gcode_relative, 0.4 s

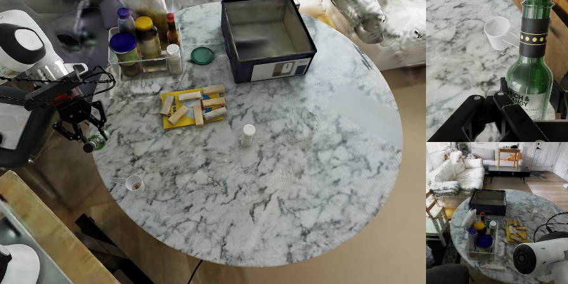R 362 72 104, -16 -71 -68, -92 36 -15, 47. Camera 300 -388 774, 35 29 -89, 64 -77 1

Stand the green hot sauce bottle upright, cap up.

G91 G1 X20.4 Y7.4 Z-0.7 A-19.3 B12.7 C2.4 S7.4
